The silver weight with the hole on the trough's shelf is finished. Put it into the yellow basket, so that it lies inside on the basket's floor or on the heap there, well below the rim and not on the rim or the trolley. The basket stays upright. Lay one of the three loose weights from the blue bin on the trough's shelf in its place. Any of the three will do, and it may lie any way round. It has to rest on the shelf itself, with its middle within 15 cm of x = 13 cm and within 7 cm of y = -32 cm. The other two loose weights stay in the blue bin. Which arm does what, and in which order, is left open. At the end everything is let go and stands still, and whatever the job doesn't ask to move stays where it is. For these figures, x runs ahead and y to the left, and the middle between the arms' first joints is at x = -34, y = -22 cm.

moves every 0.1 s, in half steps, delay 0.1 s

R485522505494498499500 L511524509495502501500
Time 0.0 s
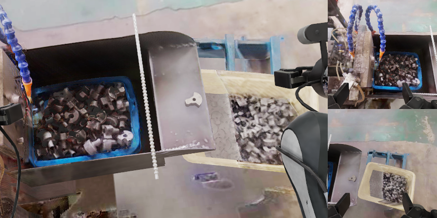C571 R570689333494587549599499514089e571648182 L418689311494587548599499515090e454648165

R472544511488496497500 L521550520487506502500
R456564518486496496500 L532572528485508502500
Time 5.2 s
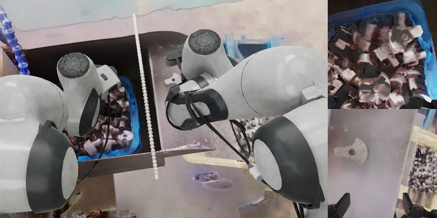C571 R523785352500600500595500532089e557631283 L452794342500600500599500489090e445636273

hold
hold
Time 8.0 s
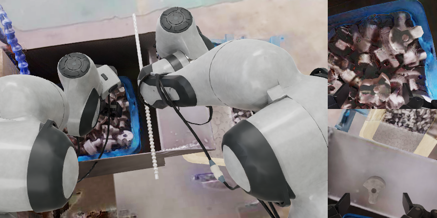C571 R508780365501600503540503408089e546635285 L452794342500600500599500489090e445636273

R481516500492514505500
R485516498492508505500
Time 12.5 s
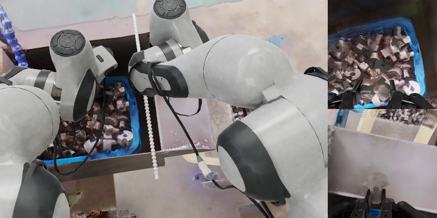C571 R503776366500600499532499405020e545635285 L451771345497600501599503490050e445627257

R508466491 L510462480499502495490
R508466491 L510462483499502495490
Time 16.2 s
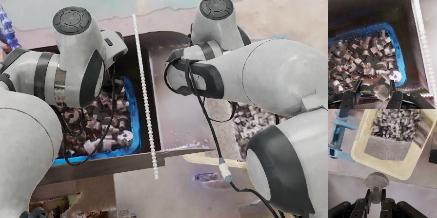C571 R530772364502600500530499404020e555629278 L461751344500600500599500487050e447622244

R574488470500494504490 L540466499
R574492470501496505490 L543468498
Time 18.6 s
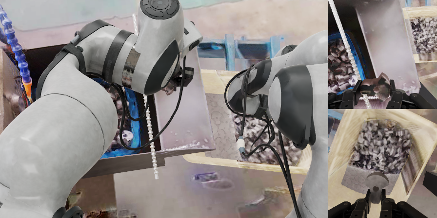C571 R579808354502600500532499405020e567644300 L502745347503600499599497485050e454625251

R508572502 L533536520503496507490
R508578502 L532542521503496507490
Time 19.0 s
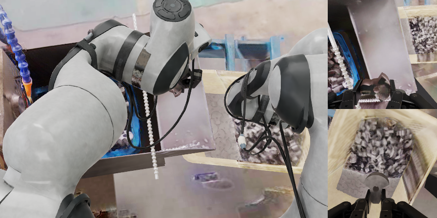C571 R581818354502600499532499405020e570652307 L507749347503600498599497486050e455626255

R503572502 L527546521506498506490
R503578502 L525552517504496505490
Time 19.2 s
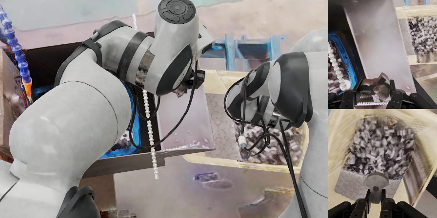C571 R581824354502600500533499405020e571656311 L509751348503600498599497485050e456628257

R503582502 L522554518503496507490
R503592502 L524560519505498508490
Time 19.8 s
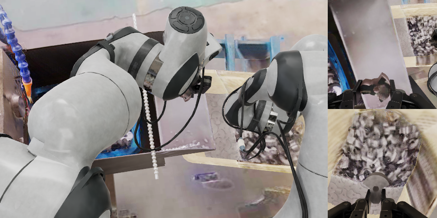C571 R583842353502600499533499405020e575673319 L514762348503600498599497485050e458632265

R501572503 L511554516506498506490
R501578503 L510558515505498508490
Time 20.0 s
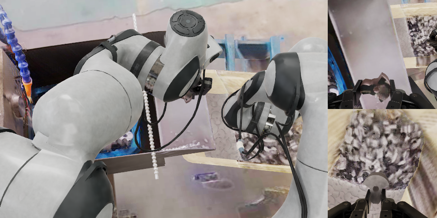C571 R583848353502600499533499405020e575679321 L515765349503600498599497485050e459633267

R501582503 L507560516505498508490
R498578503 L506558517505496508490
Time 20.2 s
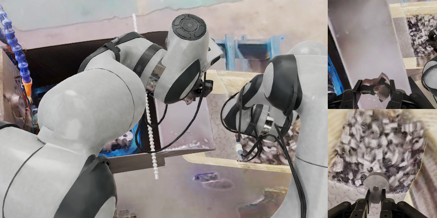C571 R584854353502600499533499405020e576684322 L516769349503600497599497485050e460634269

R498586503 L504564516506496506490
R498592503 L505568515506498506490
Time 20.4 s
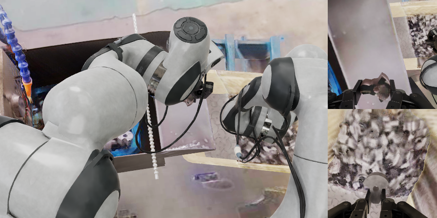C571 R584858353502600499533499405020e576688323 L516771349502600497599497485050e460636270

R496588502 L503566514506498506490
R498582503 L502560513506498506490
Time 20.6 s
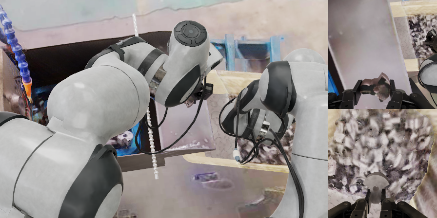C571 R584866353502600499533498405020e576696324 L516776349503600498599497485050e461638273

R496564502 L502550513506498506490
R498548503 L499540513506498506490
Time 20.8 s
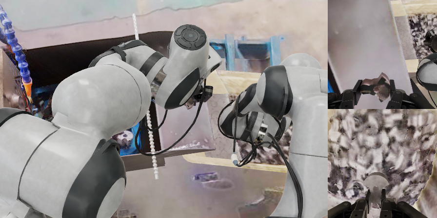C571 R584870353502600499533498405020e577701324 L517779349503600497599497485050e462639275

R498530503 L500530512506498506490
R496518502 L498522511506498506490
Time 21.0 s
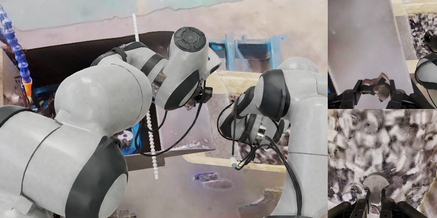C571 R584875353502600499533499405020e577706324 L517782349503600497599497485050e462641276

R496508502501502505536 L498518511505498508525
R496504500500502504536 L498516511505498508525
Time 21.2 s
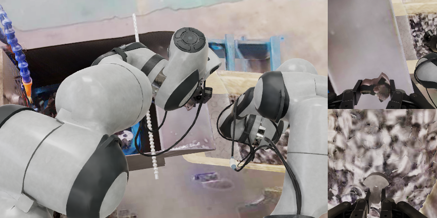C571 R584877354502600500533499405020e577707324 L517783349503600497599497485050e462641277

R497504498500502504536 L498516511505498508525
R496504495500502504524 L498516508505498508518
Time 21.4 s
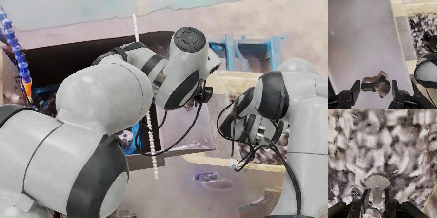C571 R584877354502600500533499405031e577707324 L517782350503600498599497485057e462641277

R495486492500502504511 L494502506505498508500
R495470490 L496484502503498507500
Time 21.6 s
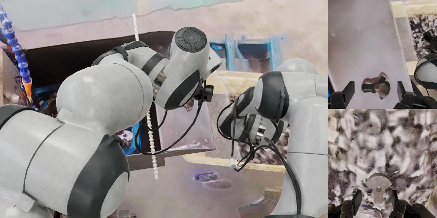C571 R584877355502600500532500405055e577707324 L517782350502600499599498486075e463641277

R495434490 L499446502
R495400490 L496412500
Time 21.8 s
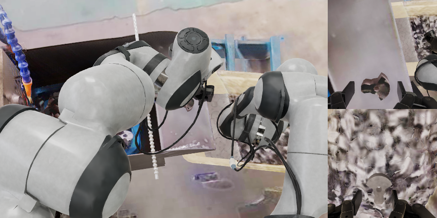C571 R584877355502600500532500405055e577707324 L517782351501600499599499486075e463641277

R493362484 L493376496
R492334479497500505500 L493352489
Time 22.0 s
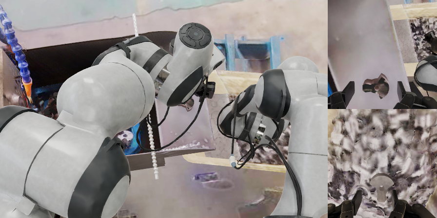C571 R585874356502600502532501405055e577705324 L518779352501600500599499486075e463640276

R491362472494500506534 L494382483498498499515
R491358464494500506534 L492384479498500499515
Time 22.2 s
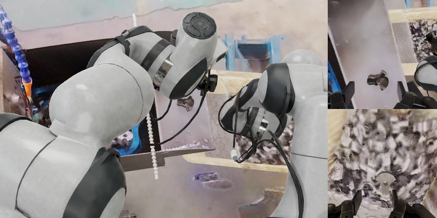C571 R585863359502600503532502405056e577695324 L518767353499600501599501486075e462636270

R491358460492500505532 L493384477497500498515
R491368460492500505518 L493394477
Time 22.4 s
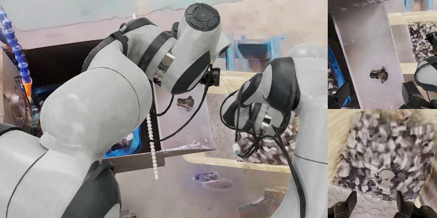C571 R585855359502600503532502405078e576686323 L517759353498600502599502487089e461633266

R490376459492498505500 L495400481496502495500
R490408462492498505500 L494432483496502495500
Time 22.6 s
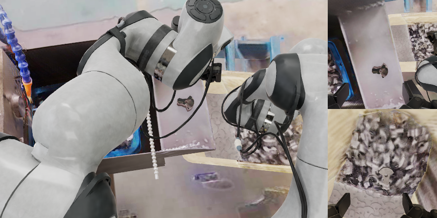C571 R585847359502600503531502405089e576679321 L517751353498600502599502488090e460631262

R490440462492498505500 L494462483496502495500
R492464463493500503500 L494486483495504497500
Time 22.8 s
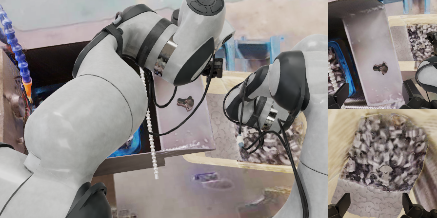C571 R585842358502600503532502405089e576674319 L517746353498600502599502488090e459629260

R495480466493500503500 L497496482495504497500
R494484471493500503500 L497498482495504497500
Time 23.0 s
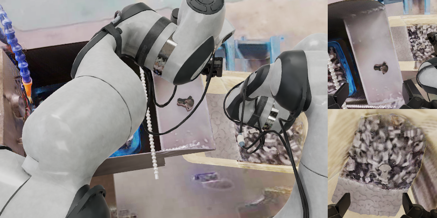C571 R584839357501600502532502405089e576671318 L517745353498600502599502488090e459629259

R495482474493500503500 L499498483495502497500
R493482480 L497498486
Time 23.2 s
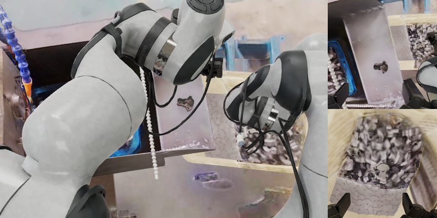C571 R584840356501600501531501405089e576671318 L517745352499600501599502487090e459629259

R493482489 L495496490
R494486494 L495496492
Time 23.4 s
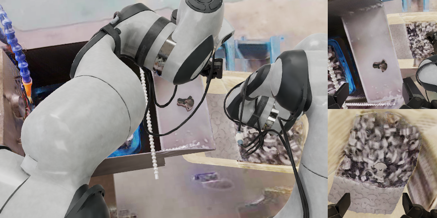C571 R584839354500600500532500405089e576670318 L517745352499600500599501487090e459629259

R497492498 L497496493
L497496493
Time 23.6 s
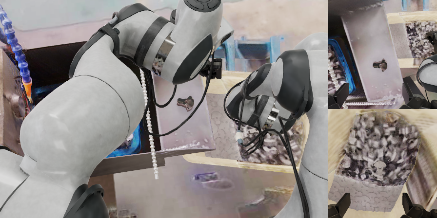C571 R584837354500600500532500405089e576668317 L517745351500600499599500486090e458629259

L499496495
R501506503
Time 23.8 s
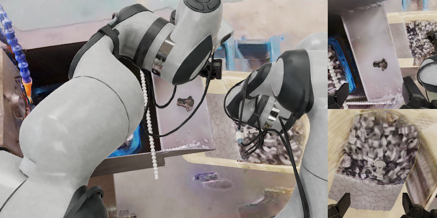C571 R584836354500600499532500405089e576668317 L517745351500600500599500486090e458629259

R501506503
R501506503
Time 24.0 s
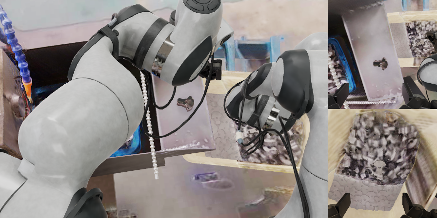C571 R584837353500600499532499405089e576668317 L517744350500600500599500486090e458628258

R501506503
R501506503
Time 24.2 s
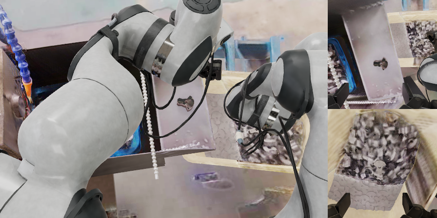C571 R583837353500600499532499405089e576668317 L516744350499600500599500486090e458628258

R501506503 L501502503
R501506503
R501506503
R501506503
R501506503
R501506503
R502506504
R502504504
R502504504
R502502504
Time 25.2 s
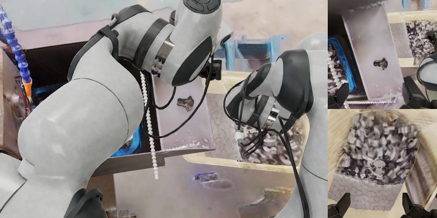C571 R583837353500600499532499405089e576668317 L516744350499600500599500486090e458628258

R502502504
hold
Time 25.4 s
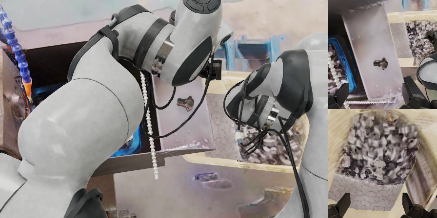C571 R583837353500600499532499405089e576668317 L516744350499600500599500486090e458628258

hold
hold
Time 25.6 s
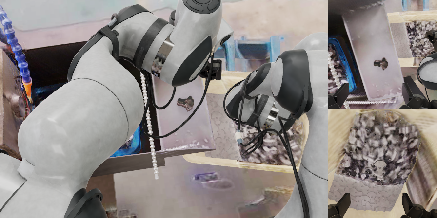C571 R583837354500600499532500405089e576669317 L516744350499600500599500486090e458628258

done
